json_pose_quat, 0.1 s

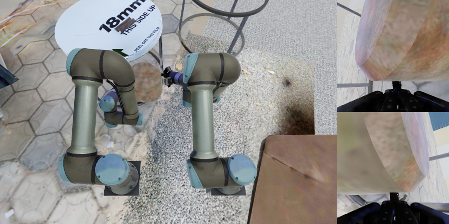R 691 66 201, 62 58 -53, 55 16 82, 0. L 611 319 195, 83 -13 -54, -56 -17 -81, 0. Camera -151 47 1236, 47 -1 -88, 0 -100 2
{"right": {"position": [0.691, 0.066, 0.201], "rotation": [0.133, 0.447, 0.751, 0.468], "gripper": 0.000}, "left": {"position": [0.611, 0.319, 0.195], "rotation": [0.261, -0.652, 0.588, -0.402], "gripper": 0.000}}

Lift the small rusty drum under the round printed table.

{"right": {"position": [0.696, 0.087, 0.202], "rotation": [0.126, 0.437, 0.757, 0.469]}, "left": {"position": [0.620, 0.324, 0.200], "rotation": [0.260, -0.648, 0.588, -0.408]}}
